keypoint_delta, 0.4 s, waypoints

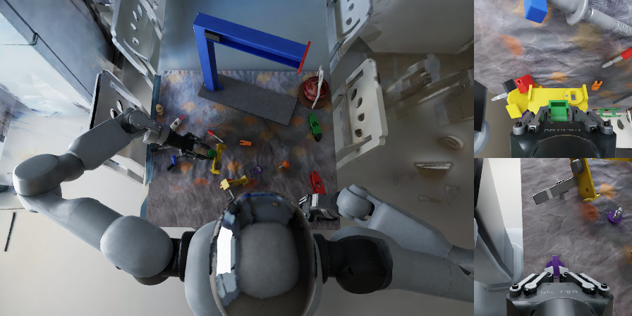R 188 1160 178, -50 86 7, 14 0 99, 9. L -107 1115 378, 82 54 -19, 19 4 98, 33. Camera 1217, -1 95 31, 100 1 0

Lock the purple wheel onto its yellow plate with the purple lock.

R501500501499500507497500489 L503506480510472506532471570
